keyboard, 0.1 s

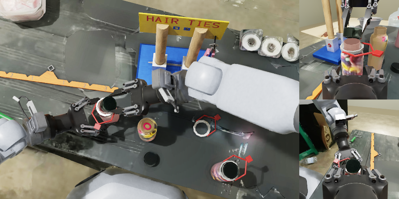R -103 954 205, -79 61 -4, -5 0 100, 40. L -117 1057 203, 85 42 31, 34 0 -94, 70. Camera 1134, 0 98 22, 100 0 0

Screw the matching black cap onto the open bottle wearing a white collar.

R> a1 f2 l1 x40 L> x1
